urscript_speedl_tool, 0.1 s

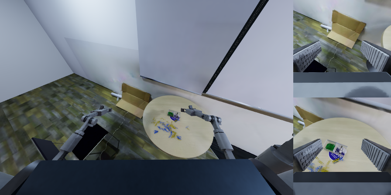R 421 722 554, -2 65 76, 100 0 2, 81. L -432 719 553, 2 65 76, 100 -3 -1, 81. Base. Camera 983, 0 70 71, 100 1 0

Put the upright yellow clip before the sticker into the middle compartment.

speedl(in_tool([0.000, 0.000, 0.000, 0.00, 0.00, 0.00]), a=5) # right
rq_move(0) # right
speedl(in_tool([0.000, 0.000, 0.000, 0.00, 0.00, 0.00]), a=5) # left
rq_move(0) # left
set_base([0.047, 0.001, 0.05])
